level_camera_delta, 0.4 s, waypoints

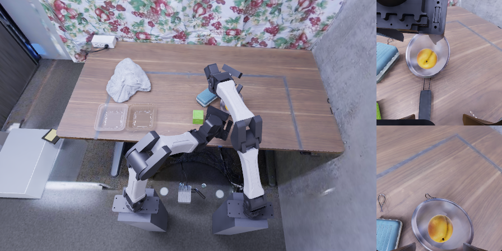R 207 858 638, 57 69 45, 70 -13 -70, 73. L 168 901 493, 55 44 71, 82 -12 -56, 73. Camera 981, 1 87 49, 100 -1 0

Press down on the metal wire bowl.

R503523495495505496500 L518517503501505499500
